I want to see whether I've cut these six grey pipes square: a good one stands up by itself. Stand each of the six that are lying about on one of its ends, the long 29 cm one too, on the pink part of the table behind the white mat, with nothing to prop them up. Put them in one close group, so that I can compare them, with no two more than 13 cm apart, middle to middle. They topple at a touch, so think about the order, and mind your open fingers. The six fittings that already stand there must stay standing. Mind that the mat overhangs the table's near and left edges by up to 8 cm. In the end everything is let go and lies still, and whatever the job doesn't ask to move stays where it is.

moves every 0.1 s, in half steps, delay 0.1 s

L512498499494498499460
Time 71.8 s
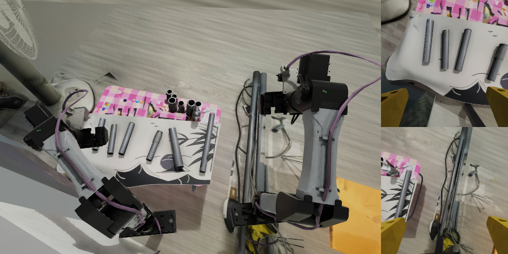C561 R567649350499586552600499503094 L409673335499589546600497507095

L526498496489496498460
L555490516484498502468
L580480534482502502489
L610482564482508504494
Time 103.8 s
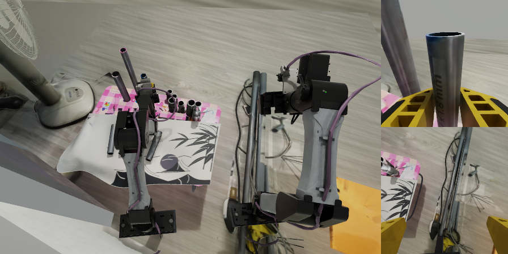C561 R567649350499586552600499503094 L444704422485503599599503515027

L499498506
L499498502504498499519
L499498502502498500519
L499498502502500500517
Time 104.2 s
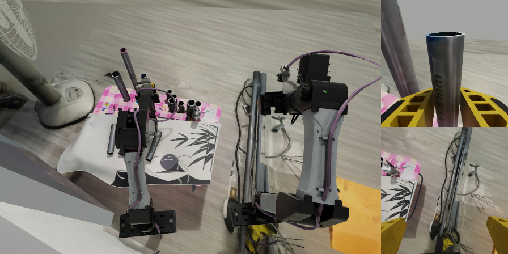C561 R567649350499586552600499503094 L444704423485502599599503515043

L499498502
L499498502
L500496502
L504520489490502500500
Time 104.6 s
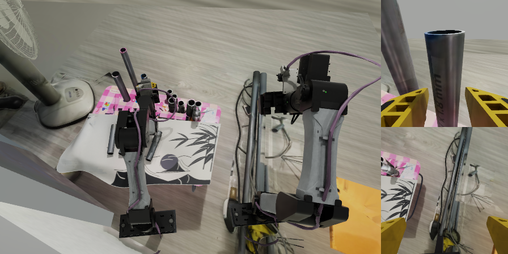C561 R567649350499586552600499503094 L444704423485502599599503515044

L508542473479504499500
L509570442446508498513
L510588413419512499513
L507552400409514499507
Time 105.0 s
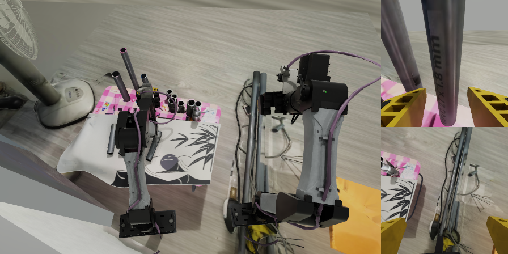C561 R567649350499586552600499503094 L446716416487523596599504512056

L498510396411516499500
L489502383409516499500
L484522366403518498500
L484534354397520498500
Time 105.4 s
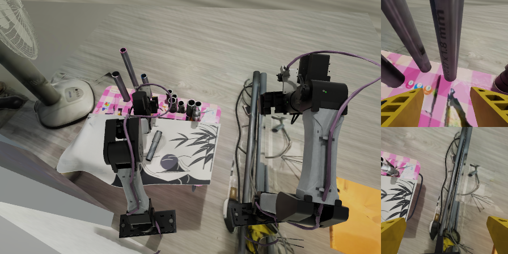C561 R567649350499586552600499503094 L443712403492556582600507505056

L485530343397520498500
L483514333394522496500
L480500328394522496500
L474486331396522496500
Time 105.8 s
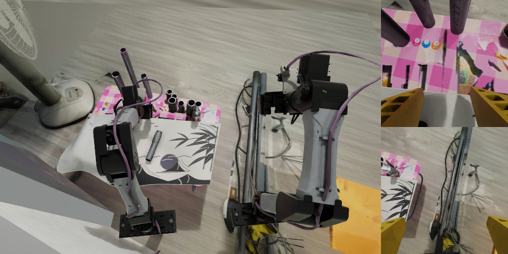C561 R567649350499586552600499503094 L438714387496586550600507495056

L470482332394522496500
L468494349398520496500
L468510364401518497500
L471518386415516498500
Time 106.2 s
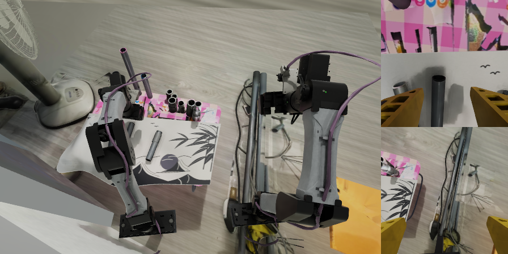C561 R567649350499586552600499503094 L431709375498599515599504486056

L473512406430512498500
L481502430450510498500
L487498447465506498500
L495494454475504498500
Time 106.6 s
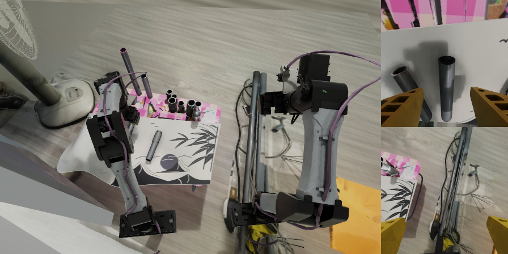C561 R567649350499586552600499503094 L427711371498600495598501481056

L500494457479504497500
L500494459481504496500
L499496461483502498500
L499496463485502497500
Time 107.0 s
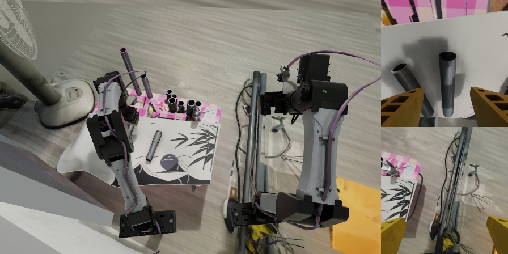C561 R567649350499586552600499503094 L426711370498600493598501480056

L499496463485502497500
L502498465485500497500
L504498472489500496500
L504498481491500498500
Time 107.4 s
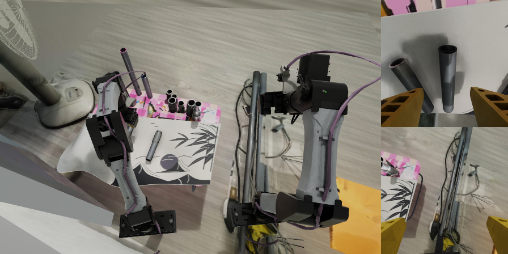C561 R567649350499586552600499503094 L426711367498599488598499480056

L504500489
L503500495
hold
hold
